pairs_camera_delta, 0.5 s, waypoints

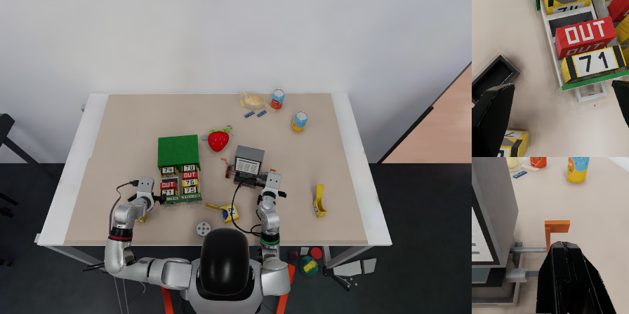R 144 78 1101, 22 -62 75, 97 22 -11, 0. L -309 145 1066, 6 -13 99, 100 9 -5, 78. Camera 1107, 2 -51 -86

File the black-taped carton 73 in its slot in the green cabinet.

R: position x=+0 y=+0 z=+0 rotation rx=+0.1 ry=+0.0 rz=+0.0 grip=+1 | L: position x=-89 y=+75 z=-45 rotation rx=+4.5 ry=+2.6 rz=+3.6 grip=+1
